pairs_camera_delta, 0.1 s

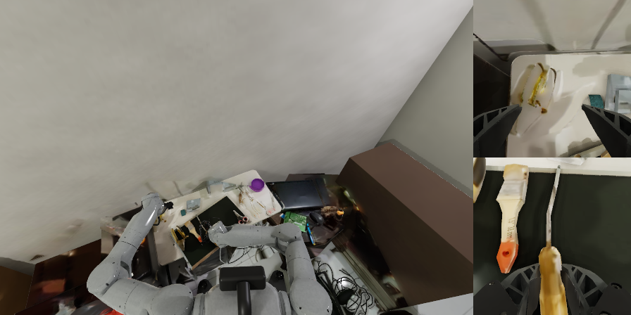R -151 453 1135, -30 35 89, 75 -48 45, 23. L -438 311 1155, -16 33 93, 93 -27 26, 73. Camera 1169, 0 -69 -72

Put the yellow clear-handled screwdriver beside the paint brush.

R: position x=+0 y=+0 z=+0 rotation rx=+0.0 ry=+0.0 rz=+0.0 grip=+14 | L: position x=+0 y=+0 z=+0 grip=+1
